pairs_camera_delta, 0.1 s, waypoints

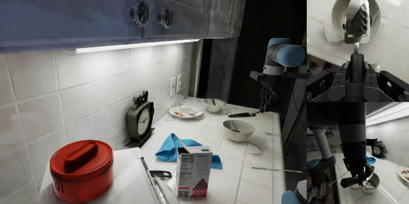R 523 21 920, 0 94 35, 12 -34 93, 26. Camera 500, 2 -94 -34

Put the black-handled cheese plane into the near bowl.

position x=-4 y=+0 z=-5 rotation rx=-0.5 ry=-1.3 rz=-1.4 grip=-25
